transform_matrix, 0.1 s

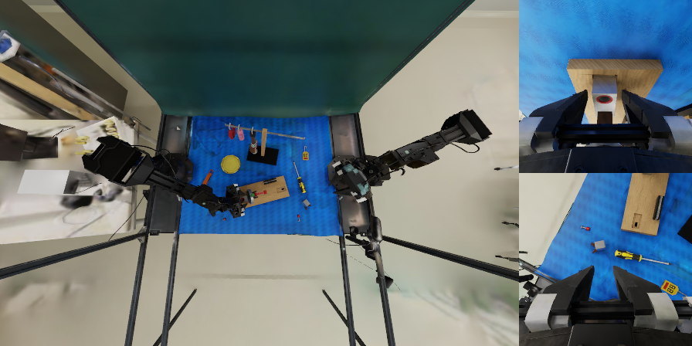R -101 -281 237, -30 44 -85, 89 46 -7, 25. L -142 86 38, 11 -41 -90, 96 27 -1, 43. Camera -158 7 802, 20 0 -98, 1 -100 0
right matrix: -0.358 0.885 -0.297 -0.101 0.771 0.460 0.441 -0.281 0.526 -0.071 -0.847 0.237; gripper: 0.025
left matrix: -0.249 0.963 0.106 -0.142 0.870 0.271 -0.413 0.086 -0.426 -0.010 -0.905 0.038; gripper: 0.043

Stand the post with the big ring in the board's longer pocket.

right matrix: -0.357 0.886 -0.296 -0.101 0.772 0.459 0.440 -0.281 0.526 -0.072 -0.848 0.237; gripper: 0.026
left matrix: -0.244 0.963 0.110 -0.143 0.872 0.268 -0.409 0.092 -0.424 -0.004 -0.906 0.048; gripper: 0.044
